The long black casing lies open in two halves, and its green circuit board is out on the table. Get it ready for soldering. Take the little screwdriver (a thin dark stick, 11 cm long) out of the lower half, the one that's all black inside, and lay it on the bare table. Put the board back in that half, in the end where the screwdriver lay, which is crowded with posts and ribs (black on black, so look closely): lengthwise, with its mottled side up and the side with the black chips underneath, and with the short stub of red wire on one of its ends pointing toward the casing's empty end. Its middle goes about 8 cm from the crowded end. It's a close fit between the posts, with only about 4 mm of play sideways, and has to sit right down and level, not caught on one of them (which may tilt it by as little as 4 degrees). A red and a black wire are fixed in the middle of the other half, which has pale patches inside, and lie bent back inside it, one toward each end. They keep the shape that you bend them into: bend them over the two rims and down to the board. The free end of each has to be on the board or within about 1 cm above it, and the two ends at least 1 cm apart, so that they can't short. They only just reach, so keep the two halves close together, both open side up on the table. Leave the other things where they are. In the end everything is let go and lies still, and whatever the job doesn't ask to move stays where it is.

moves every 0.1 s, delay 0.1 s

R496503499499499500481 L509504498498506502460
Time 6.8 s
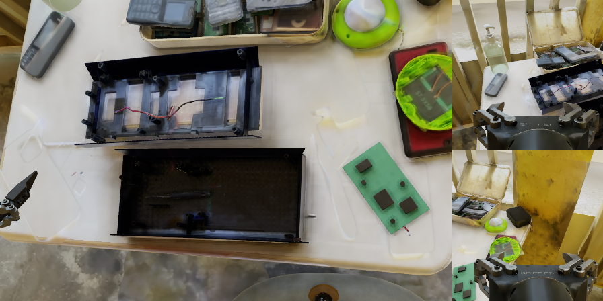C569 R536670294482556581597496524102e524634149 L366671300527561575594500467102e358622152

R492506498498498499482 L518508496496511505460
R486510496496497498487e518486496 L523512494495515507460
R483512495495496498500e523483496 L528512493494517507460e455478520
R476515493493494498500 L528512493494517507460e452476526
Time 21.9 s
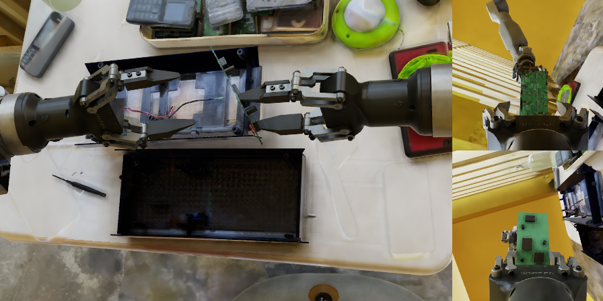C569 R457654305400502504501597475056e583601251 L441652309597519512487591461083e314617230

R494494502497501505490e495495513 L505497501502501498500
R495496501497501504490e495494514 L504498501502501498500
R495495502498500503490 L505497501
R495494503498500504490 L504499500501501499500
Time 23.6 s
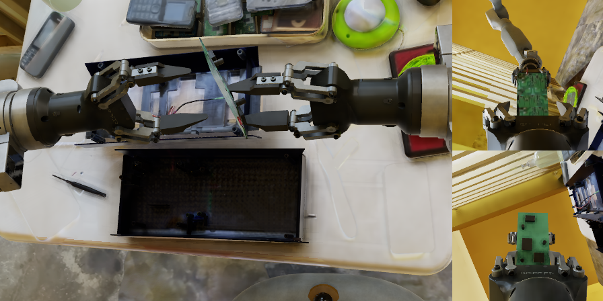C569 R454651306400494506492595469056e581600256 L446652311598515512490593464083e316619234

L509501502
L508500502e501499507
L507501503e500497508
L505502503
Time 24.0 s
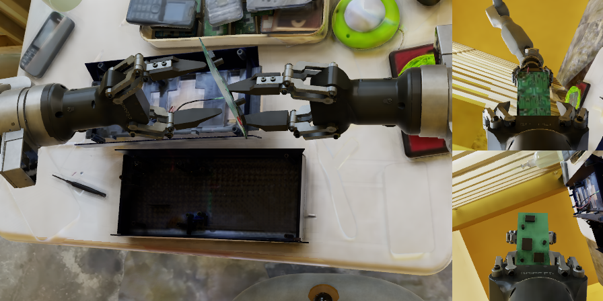C569 R454651306400494506492595469056e581600256 L449652312598515512490593464083e317621236

L505502503
L506502503
L506501503
L503501501e500497504
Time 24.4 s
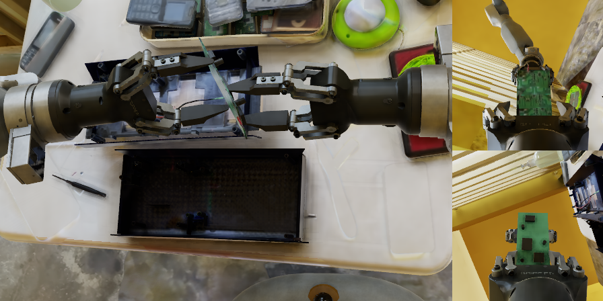C569 R454651306400494506492595469056e581600256 L451652313598515512490593464083e318622238

Le498495503
L500501501500499500460
L501500501500499500460
L501500499500500500460
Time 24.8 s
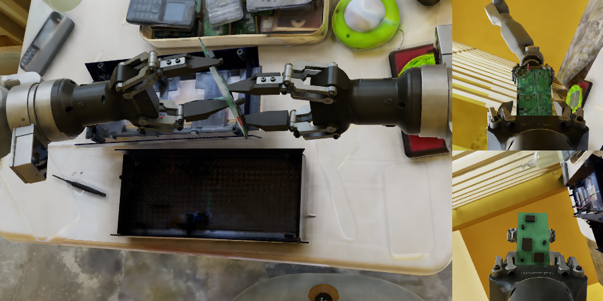C569 R454651306400494506492595469056e581600256 L451653313598515512490593464068e318621239

L501499499500500500460
L501499499500500500460
L501499499500500500460
hold
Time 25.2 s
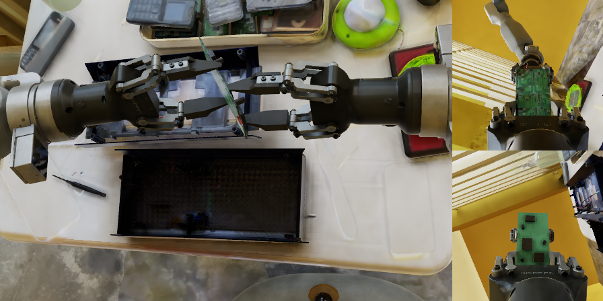C569 R454651306400493506492595469056e581600256 L451653313598516513490593464062e318621239

hold
R500500499500500499529
R501500499500500499529
R505500502500500498522 L493504496496497503490
R509503505500500496506e501486503 L484508493491495507490
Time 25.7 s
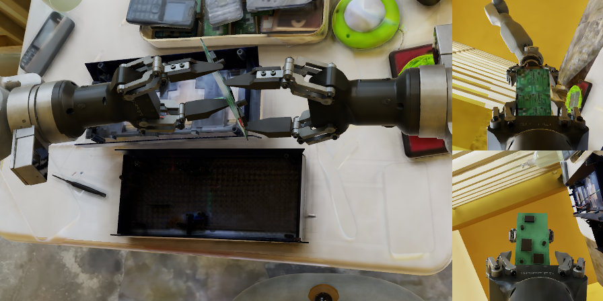C569 R454651305400495505493595469081e581598257 L451653313598516513490592463062e317619239

R513504507499500493500e499471511 L480512487488494511490
R516504508499499491500 L479511486488494512490
R517504507500498490500 L479511483488494512490
R518504506499498490500 L478511485488493511490
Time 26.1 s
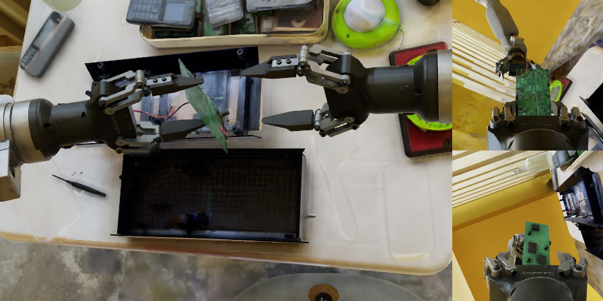C569 R460653308400505504503595468084e580588260 L443657309593533518481582446063e311606234

R519505504499498490500e485452521 L479512484488493511490
R520506502499498489500 L478512484487494512490
R520507499499498489500 L479511484487494512490
R519506496499498489500e483461511 L478510487488493512490
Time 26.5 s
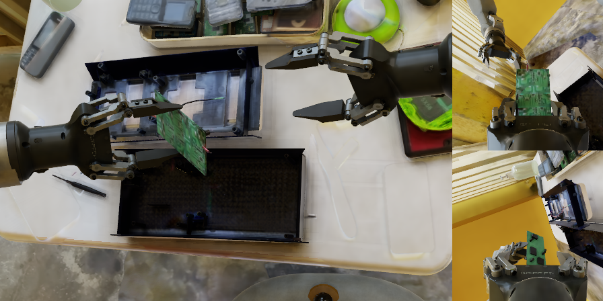C569 R467655309402519502517593467084e575571267 L434663303583552519475566429063e308591231

R519506495499498490500e481462511 L478509487488493511490
R519506495499498490500 L478509488489493511490
R520507495499498489500 L477510488489493512490
R519505495499498490500e479468508 L478510487488494512490
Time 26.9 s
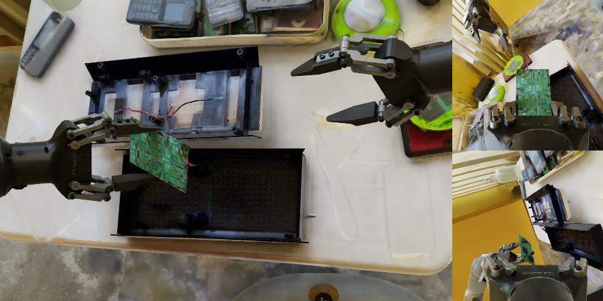C569 R475658308406533499531589466084e569557270 L425668298571568517474547416063e307582228

R518505495499498490500e477469509 L480510489488494511490
R518506495499498490500 L480511491488493511490
R515504496499499492500 L483515493488493511490
R511503497499499494500e488485503 L488517495489493511490
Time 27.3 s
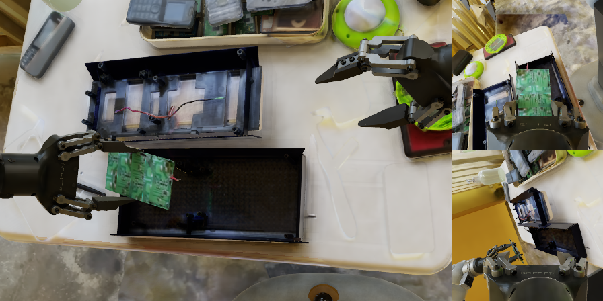C569 R482660306411546496545583466084e562547272 L415675292556583507477523405063e308584229

R506502497499499497500 L492520498488492511490
L493522501488492511490
L496524503488492511490
L497526504488492511490
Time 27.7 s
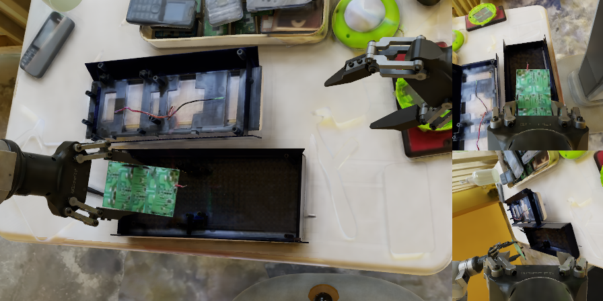C569 R483660305413549495547581466084e559544273 L412684290540592496486502401063e310599235

Re493496505 L500526504491494508490
Re491496505 L499524504494496506490
L497521502494496505490
L497517502495497504490
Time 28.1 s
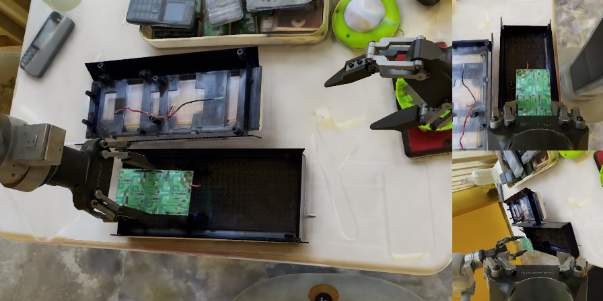C569 R484660305413549494547581466084e558543274 L413694290533594487492490401063e314610244

L495512504498497504490
L495510503500498504490e499468523
L495510503500499503490e500481515
L495509502
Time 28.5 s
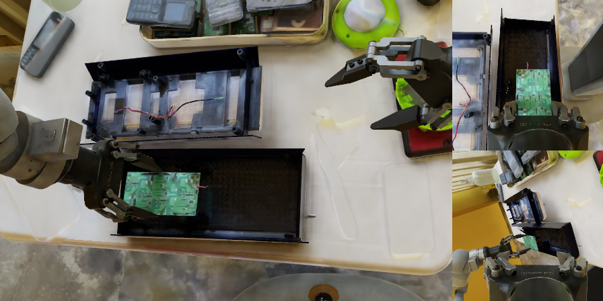C569 R484660305413549494547581466084e557543274 L413698291530594486494487401063e315603251

Re493497504 L497508502
Re493497504 L498507502
L498508502
L498508502
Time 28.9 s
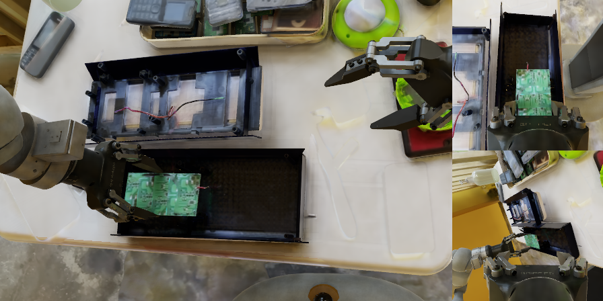C569 R484660305413549494548581466084e556542275 L413700291530594486494487401063e315603252

L498506501
L498504501
L498502502
L498502502
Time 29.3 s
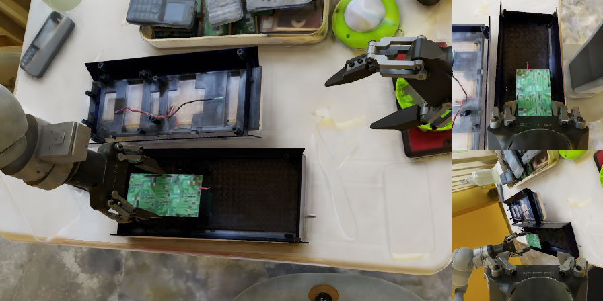C569 R484660305413549494547581466084e556542275 L413702291530594486494487401063e315603252

L498502502
hold
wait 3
L500506500
L500511500
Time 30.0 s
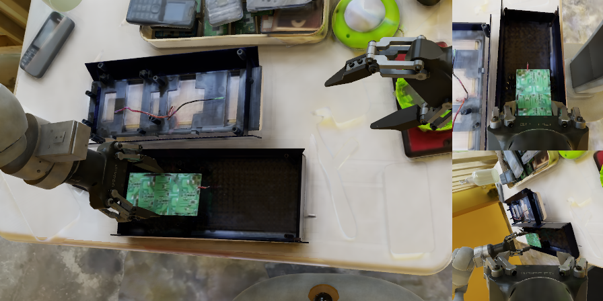C569 R484660305413549494547581466084e556542275 L412703291530594486494488401063e315604252

L500509499
L500507500
L500507501500499500490
L499506500
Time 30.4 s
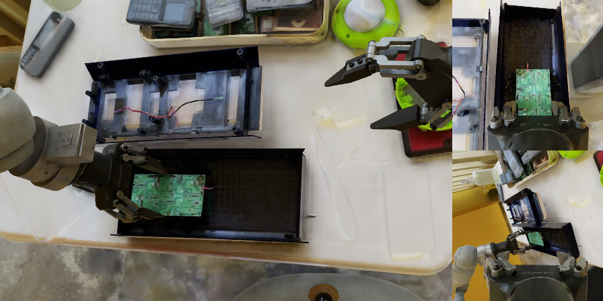C569 R484660305413549494547581466084e556542275 L412706291530595487495488401063e316605253

L500504499
L500505500
L500503501
L500501503e501495505
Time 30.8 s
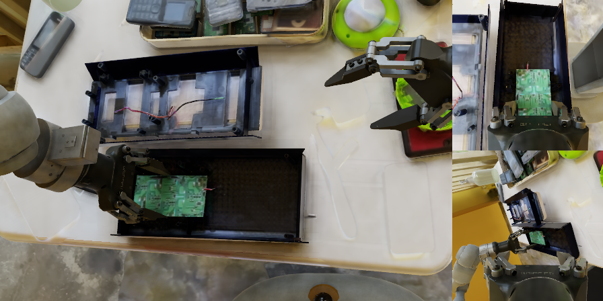C569 R484660305413549494547581466084e556542275 L412708291530594486495487401063e316606253

L500500503e501495506
L499500505
L500501503502500500490
L500500502504500499490
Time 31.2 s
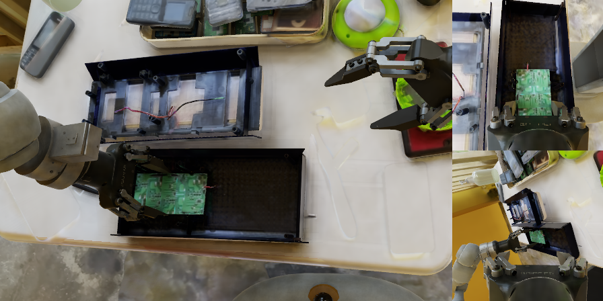C569 R484660305413549494547581466084e556542275 L412708293530595487495488401063e316604254

L500500499504500499490
L500501498504500500490
L501501498505500500490
L501501498505500500490
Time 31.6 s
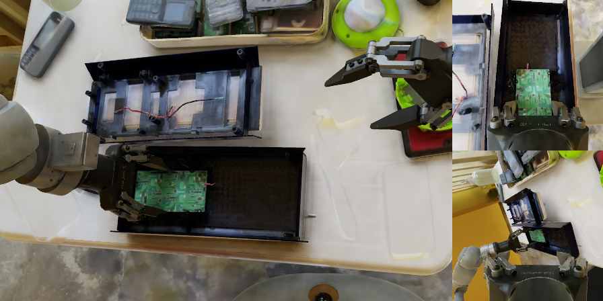C569 R484660305413549494547581466084e556542275 L412709293531595493495494400063e315604252

L500500497502500500514
L499500497500500500510
L499500498500500500508
Le500495503
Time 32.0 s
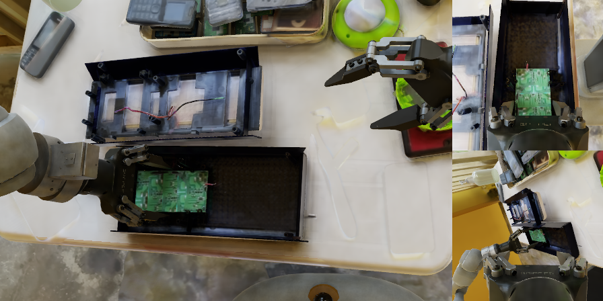C569 R484660305413549494547581466084e556542275 L412709293531595497496498400071e315603251

Le500495503
hold
hold
hold
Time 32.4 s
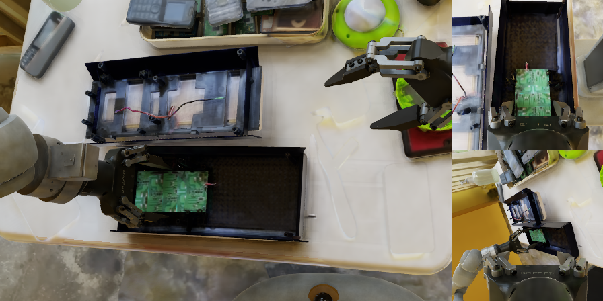C569 R484660305413549494547581466084e556542275 L412709293531595497495498400071e315602251

hold
hold
hold
hold
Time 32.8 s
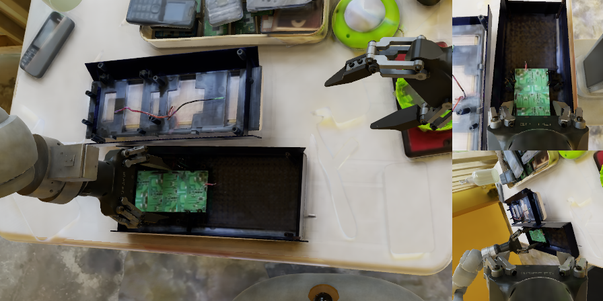C569 R484660305413549494547581466084e556542275 L412709293531595496495498400071e315602251

hold
L500488500
L500477500
L501461501500499502460
L501450500500498504460
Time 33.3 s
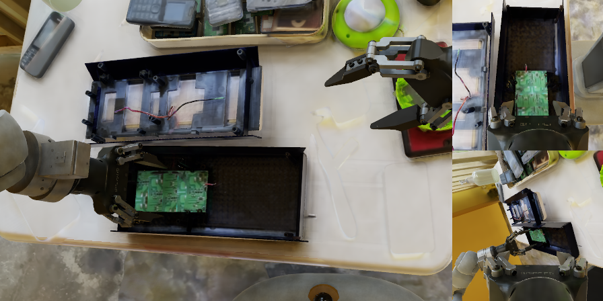C569 R484660305413549494547581466084e556542275 L412702293530595496496497400066e314598252

L507449509501497508460
L505448516500494513474e554359572
L499457531501492516485e566370570
L491470546503490518494e572388558
